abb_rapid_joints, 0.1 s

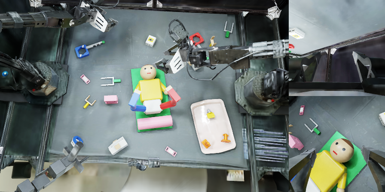R joints -5 -8 36 -45 17 78, 70 -27 173, 26 72 -64, 78 -55 -30, 70. L joints 46 -11 51 -3 -3 -1, 283 192 115, 55 -55 -63, 68 74 -6, 71. Camera -292 25 909, 28 0 -96, 5 -100 1
T_ROB_R: MoveAbsJ [-5.1,-7.8,35.7,-45.0,17.2,77.8], vmax, fine, tool0;
T_ROB_R: g_MoveTo 70.1;
T_ROB_L: MoveAbsJ [45.6,-10.6,50.8,-2.5,-3.1,-1.1], vmax, fine, tool0;
T_ROB_L: g_MoveTo 70.6;

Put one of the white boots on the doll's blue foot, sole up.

T_ROB_R: g_MoveTo 68.3;
